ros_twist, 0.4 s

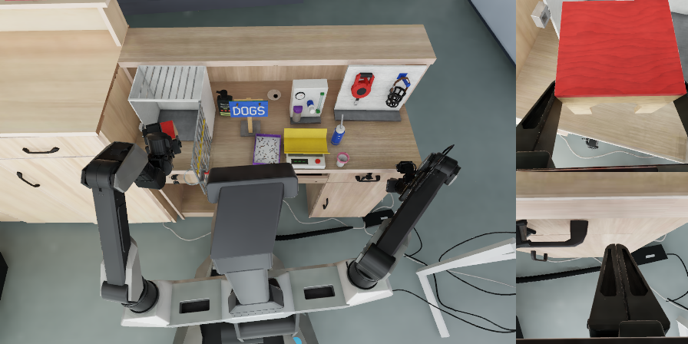R 336 -585 -41, 71 -7 -70, -9 -100 0, 0. L 478 267 166, 87 16 -47, 18 -98 0, 80. Camera -109 -16 997, 46 -3 -89, -10 -100 -2

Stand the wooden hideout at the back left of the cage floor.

right_twist: {linear: {x: 0.000, y: 0.000, z: 0.000}, angular: {x: 0.00, y: 0.00, z: 0.00}}
right_gripper: {position: 0.000}
left_twist: {linear: {x: 0.010, y: 0.035, z: -0.097}, angular: {x: -0.01, y: -0.06, z: -0.16}}
left_gripper: {position: 0.039}
